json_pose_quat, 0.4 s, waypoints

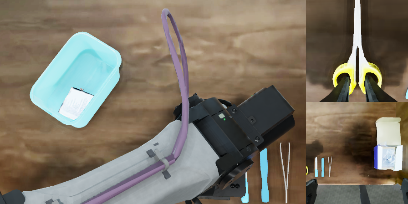R 275 -260 309, 46 -2 -89, -1 -100 2, 90. L 247 -16 14, -1 3 -100, -2 -100 -3, 17. Camera 148 -2 700, 30 8 -95, 2 -100 -8
{"right": {"position": [0.275, -0.260, 0.309], "rotation": [0.010, 0.971, 0.000, 0.239], "gripper": 0.090}, "left": {"position": [0.247, -0.016, 0.014], "rotation": [0.015, -1.000, 0.009, 0.005], "gripper": 0.017}}

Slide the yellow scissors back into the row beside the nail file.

{"left": {"position": [0.237, -0.025, 0.016], "rotation": [0.008, -1.000, 0.008, 0.003], "gripper": 0.012}}
